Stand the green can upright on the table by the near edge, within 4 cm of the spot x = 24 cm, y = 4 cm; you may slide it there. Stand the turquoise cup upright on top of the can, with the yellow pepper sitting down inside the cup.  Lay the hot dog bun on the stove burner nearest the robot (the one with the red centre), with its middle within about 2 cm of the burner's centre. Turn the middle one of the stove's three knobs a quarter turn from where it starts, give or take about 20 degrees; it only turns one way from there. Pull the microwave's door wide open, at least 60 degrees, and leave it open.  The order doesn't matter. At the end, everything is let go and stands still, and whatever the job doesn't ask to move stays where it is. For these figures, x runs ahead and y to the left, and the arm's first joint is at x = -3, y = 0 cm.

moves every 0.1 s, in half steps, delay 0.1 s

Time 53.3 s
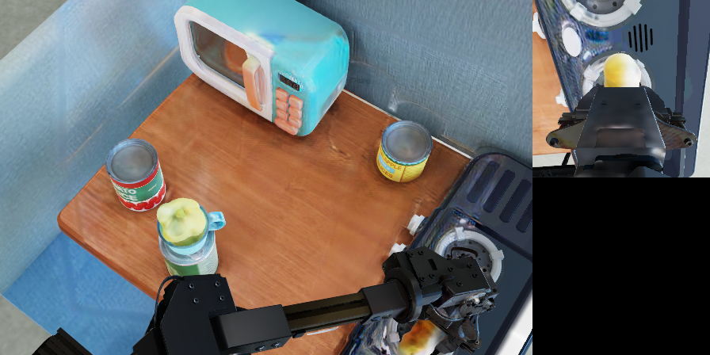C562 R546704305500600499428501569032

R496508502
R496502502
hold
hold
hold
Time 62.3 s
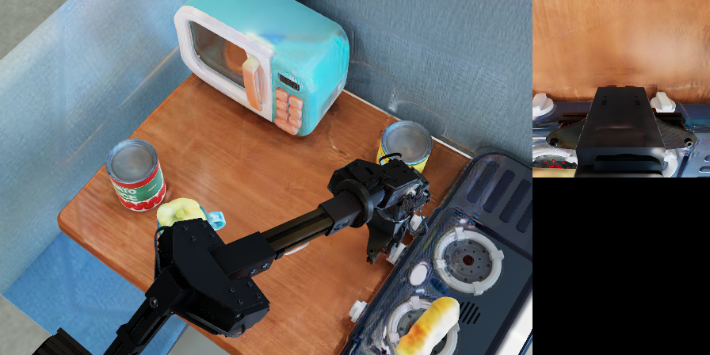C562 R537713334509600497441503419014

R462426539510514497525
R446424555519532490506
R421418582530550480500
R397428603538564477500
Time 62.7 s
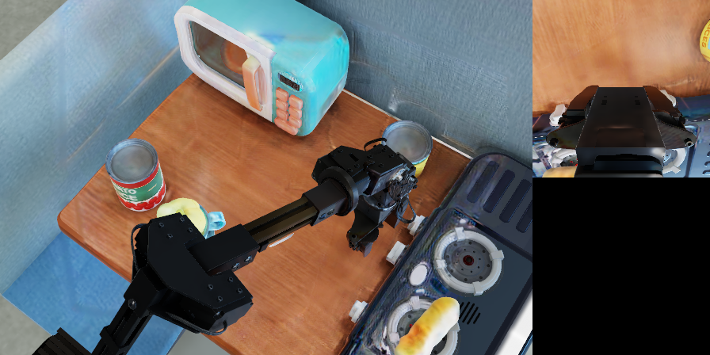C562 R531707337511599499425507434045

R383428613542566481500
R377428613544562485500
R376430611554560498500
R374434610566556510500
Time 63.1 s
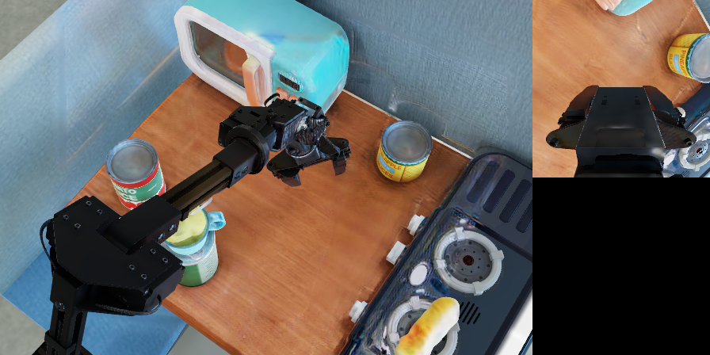C562 R511699357526595517404528489045

R383440601566552514500
R394446587560548513500
R417470566544540515500
R437494544526530515500
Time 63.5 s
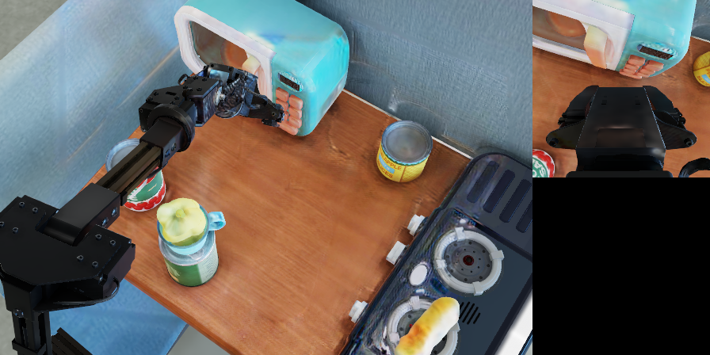C562 R494692376531585543409512540045

R480504539518522512500
R511510543511514509500
R523506542505508505500
R524500535
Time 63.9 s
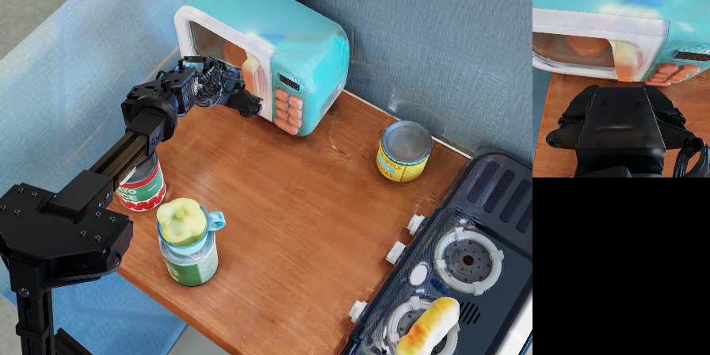C562 R490696383531583547415503552045

R511492521
R499486508
R497480504
R497476504
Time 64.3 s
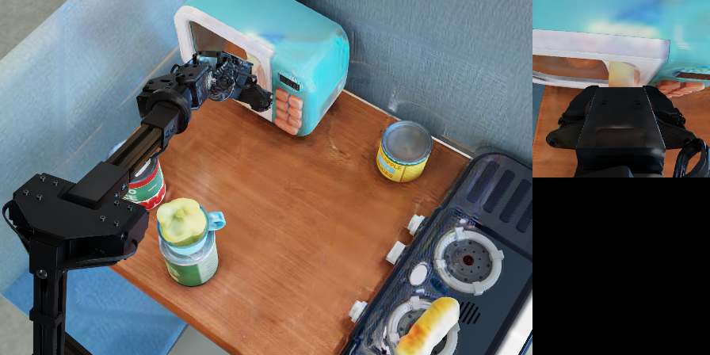C562 R493699386532583546415503553045

R497474504
R497482504
R500486502
R498488502
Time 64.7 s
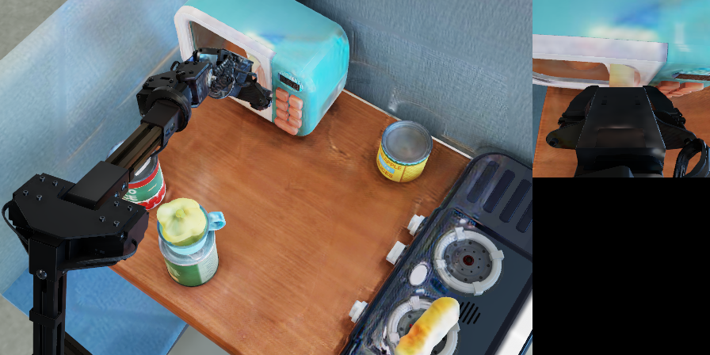C562 R493697387531583546416501554045

R498494500
hold
hold
hold
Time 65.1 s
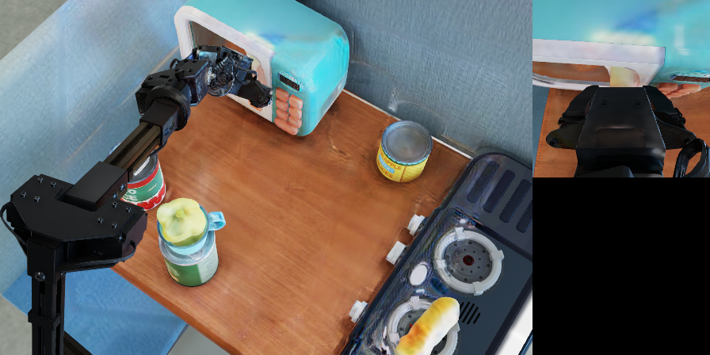C562 R493696387531583547416501554045

hold
R500502500500500500460
R498500500500500500460
R500498502500500500469
R500500500500500500478
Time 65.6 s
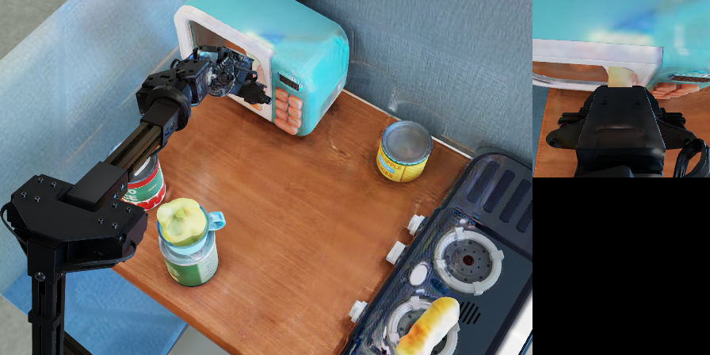C562 R493696387531583547416501554023

R500502500500500500478
R500500500500500500478
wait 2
R478496486500520500490
R456494471500538500490
R440490469502546500490
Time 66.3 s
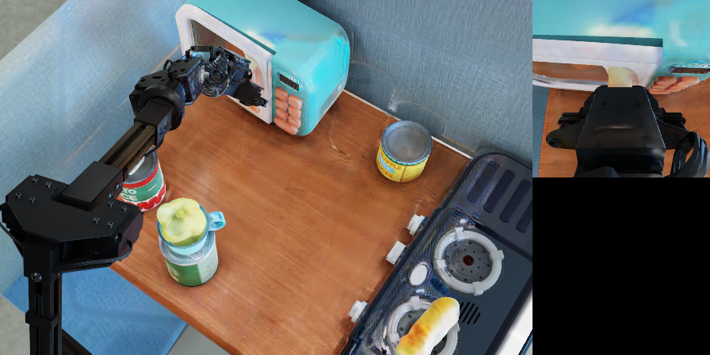C562 R491696385536583544422501562023

R432490472502550500490
R427494480502552500490
R428494490502550498490
R427496495502550500490
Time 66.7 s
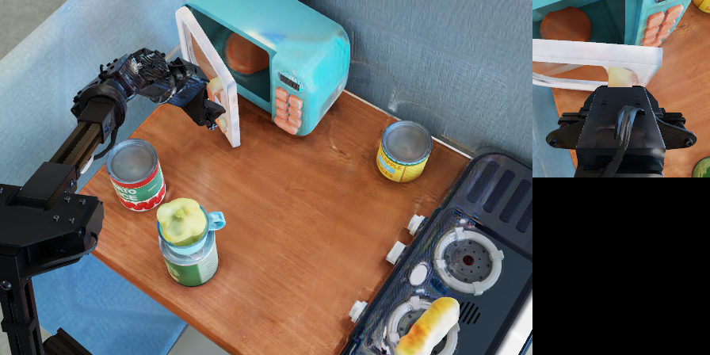C562 R480696378549583526452501588023

R425502499500550500490
R426500507502552500490
R429500511502552500490
R430500518502552500490
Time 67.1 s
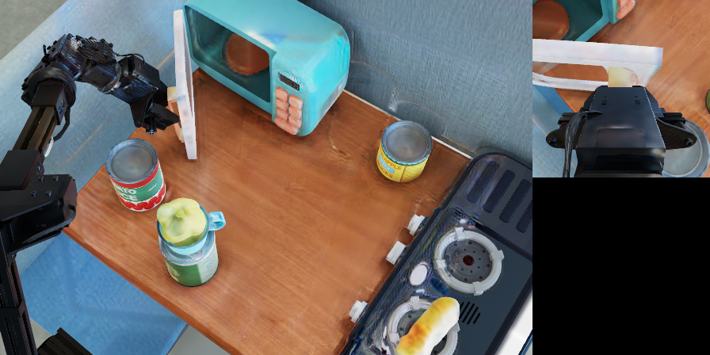C562 R467696377555583505489502599023

R432502522500552500490
R446504523502544498490
R456508523502536498490
R478504515500520498490
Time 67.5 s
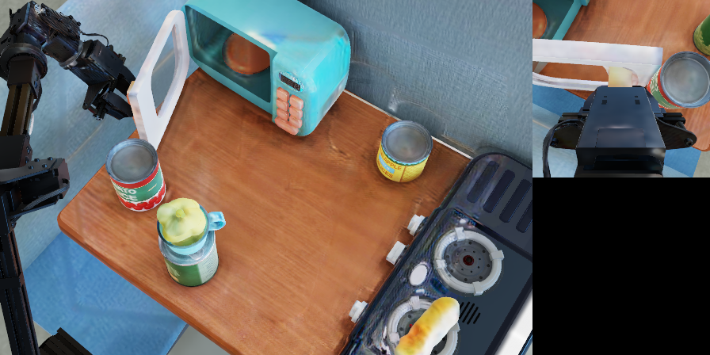C562 R456696379553583485524502597023

R493504507502506498490
hold
hold
hold
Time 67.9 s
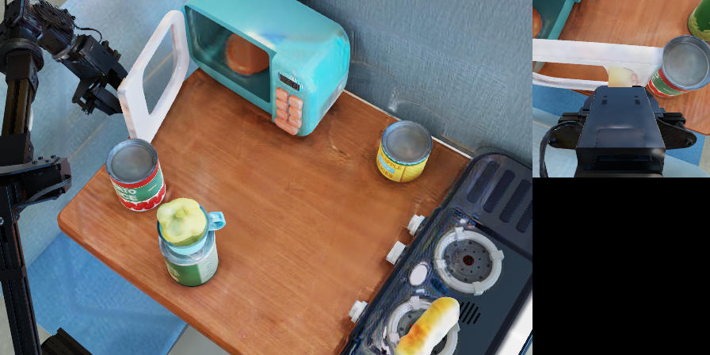C562 R454696380553583482530502595023

R502500500502502498524
R500498502502502500524
R500500500500500500520
hold
hold
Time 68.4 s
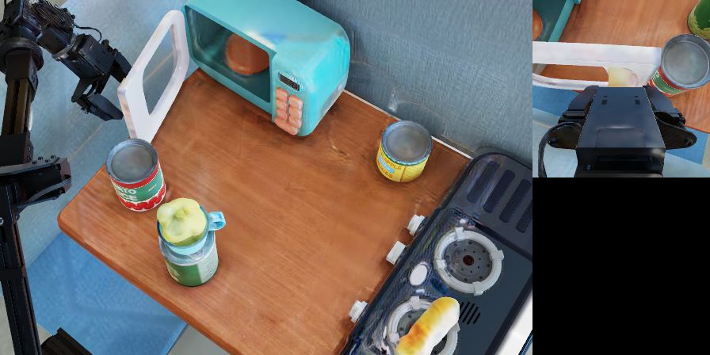C562 R454696380553583482532500595045

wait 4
R485472506
R467444512500498498500
R461446513
R463462508
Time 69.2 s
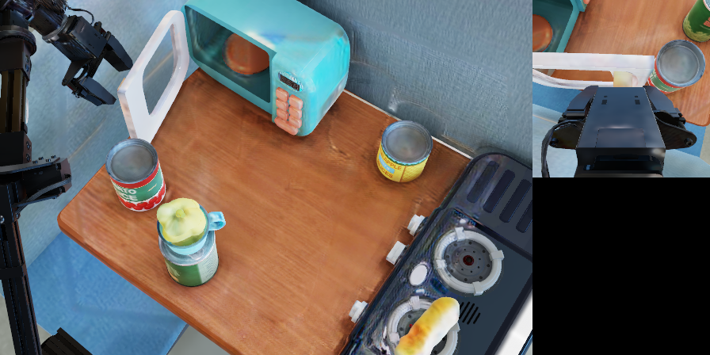C562 R452687382552584483533498594045

R474492503
R490510501
R498510498
R500506500
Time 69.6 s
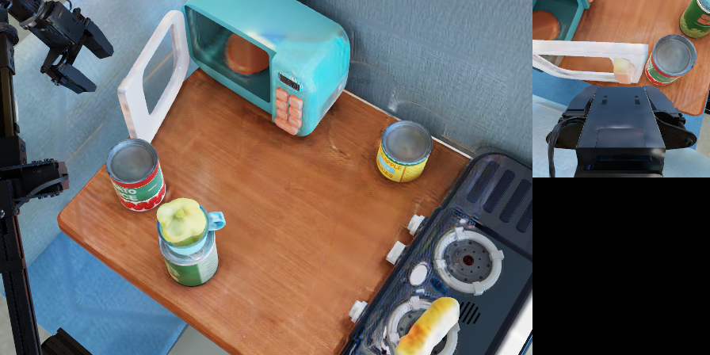C562 R447683383552584484531498595045

hold
R500506498
hold
hold
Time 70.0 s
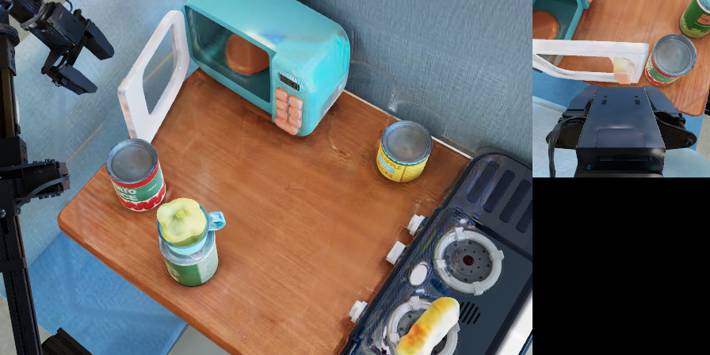C562 R448684383553583483532499595045

hold
hold
hold
hold
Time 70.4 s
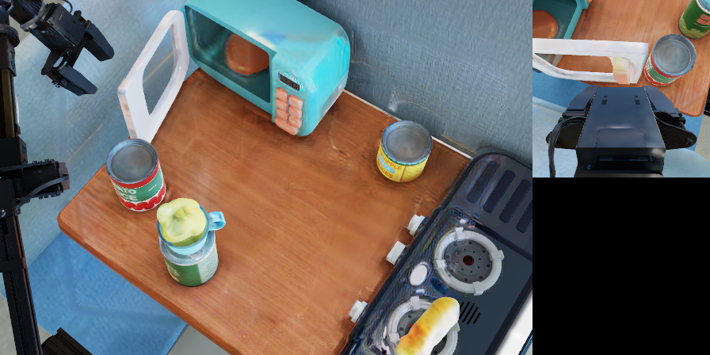C562 R447684383553583483532499595045

hold
hold
hold
hold
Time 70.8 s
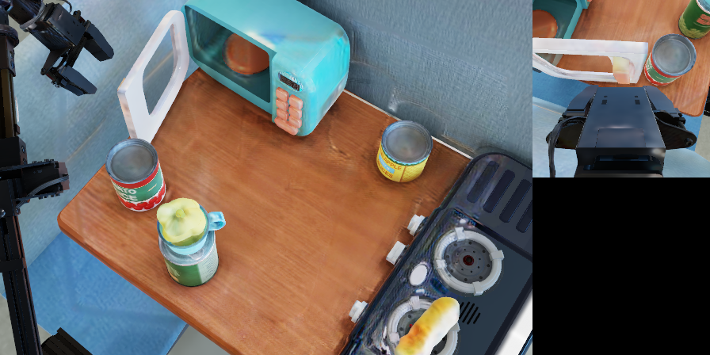C562 R447684383553583483531499595045

hold
hold
hold
hold
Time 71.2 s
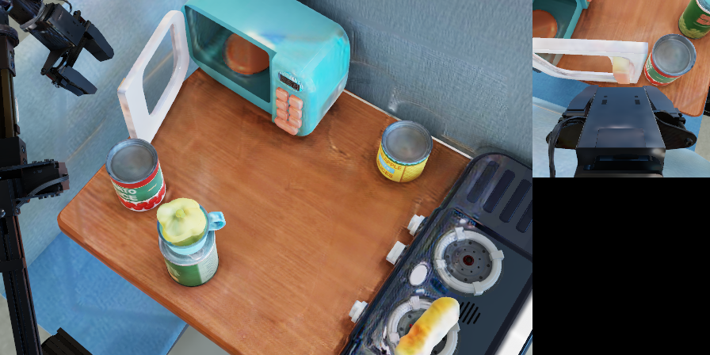C562 R447684383553583483531499595045

done
